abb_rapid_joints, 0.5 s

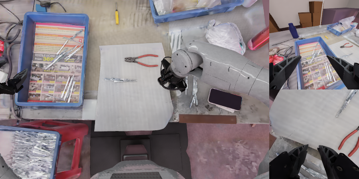R joints -26 -44 -8 -94 -1 16 58, 349 -148 52, -8 15 -99, 87 49 0, 33. L joints 106 -70 -139 -113 9 37 -75, 361 410 247, 77 -30 -57, -36 -93 -1, 79. Camera 147 1 866, 21 0 -98, -2 -100 0
T_ROB_R: MoveAbsJ [-26.4,-43.7,-7.9,-94.5,-0.9,15.9,58.3], vmax, fine, tool0;
T_ROB_R: g_MoveTo 33.3;
T_ROB_L: MoveAbsJ [106.1,-69.8,-138.7,-112.9,8.9,37.4,-75.5], vmax, fine, tool0;
T_ROB_L: g_MoveTo 78.8;

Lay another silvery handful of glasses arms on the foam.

T_ROB_R: MoveAbsJ [-27.5,-39.5,-6.7,-94.7,-5.1,7.2,59.9], vmax, fine, tool0;
T_ROB_R: g_MoveTo 38.7;
